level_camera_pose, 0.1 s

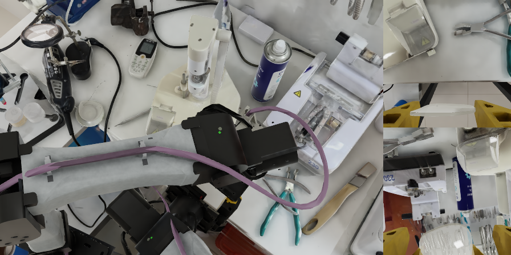R 43 684 179, 54 42 73, -78 -8 62, 74. L 58 659 189, 10 97 23, 78 7 -63, 48. Camera 831, 0 92 38, 100 0 0
R511671295554542573422492562074 L515665297510597523578507437048

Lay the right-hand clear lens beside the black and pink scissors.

R510671294554542573422493562074 L514666297508597524578509437045
